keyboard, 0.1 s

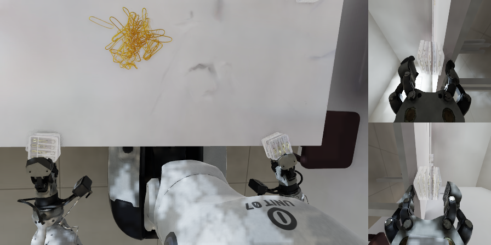R 464 716 -250, -36 4 93, -1 -100 3, 75. L -252 718 -214, 5 1 100, -1 100 -1, 75. Camera 745, 19 96 -18, 98 -20 0

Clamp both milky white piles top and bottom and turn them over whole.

R> x34 L> x35
